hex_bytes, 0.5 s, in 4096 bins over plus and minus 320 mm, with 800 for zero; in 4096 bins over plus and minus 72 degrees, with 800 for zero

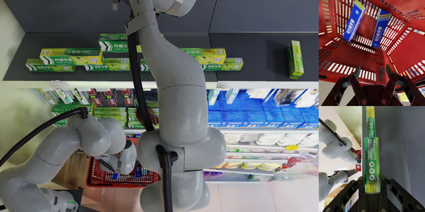R -101 535 601, -47 88 0, 0 1 100, 40. L -162 1405 337, 5 98 -18, 91 2 41, 86. Camera 1175, 0 86 51, 100 0 0

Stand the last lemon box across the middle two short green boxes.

8058037F8800800800FC48CF8359627FD805905039
